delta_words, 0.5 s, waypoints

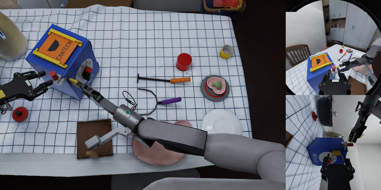R -193 699 300, -81 0 58, 0 -100 0, 55. L -286 610 294, 72 38 59, 64 -1 -77, 34. Camera 856, 0 93 37, 100 0 0

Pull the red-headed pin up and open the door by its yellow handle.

R left 22 up 4 away 16 cw 1 close 8 L right 18 down 9 away 16 tipaway 0 close 10
